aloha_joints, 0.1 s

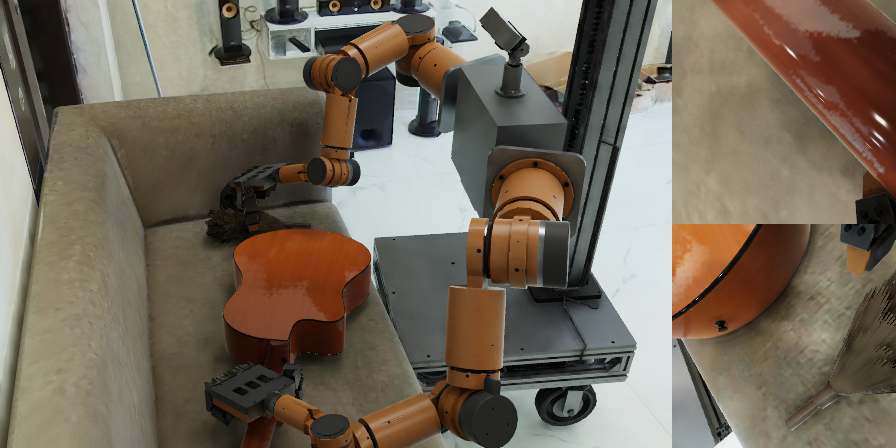R joints -8 98 113 58 75 -77 -24, 557 -247 65, -1 38 -93, -14 92 37, 121, tips -94 -57 162, -156 -183 140, -133 -206 137, -37 -90 43, -19 -109 35. L joints -85 -63 -131 71 -105 -71 -85, 547 464 27, -16 4 -99, 96 -23 -16, 86, tips -97 65 157, -129 156 152, -104 175 150, -38 90 38, -18 109 35. Camera 501 1559 1279, -9 -82 -56, -99 11 0
[-1.475, -1.094, -2.288, 1.242, -1.834, -1.234, -1.490, 0.57, -0.097, 0.065, 0.157, -0.129, 0.156, 0.152, -0.104, 0.175, 0.150, -0.038, 0.090, 0.038, -0.018, 0.109, 0.035, -0.145, 1.719, 1.974, 1.010, 1.303, -1.347, -0.415, 0.80, -0.094, -0.057, 0.162, -0.156, -0.183, 0.140, -0.133, -0.206, 0.137, -0.037, -0.090, 0.043, -0.019, -0.109, 0.035]

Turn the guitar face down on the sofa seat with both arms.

[-1.510, -1.052, -2.264, 1.204, -1.807, -1.247, -1.537, 0.75, -0.098, 0.058, 0.161, -0.149, 0.178, 0.144, -0.125, 0.199, 0.142, -0.038, 0.090, 0.038, -0.019, 0.109, 0.034, -0.181, 1.722, 1.973, 0.980, 1.293, -1.346, -0.412, 0.80, -0.094, -0.057, 0.162, -0.156, -0.183, 0.140, -0.132, -0.205, 0.138, -0.037, -0.090, 0.043, -0.019, -0.109, 0.035]
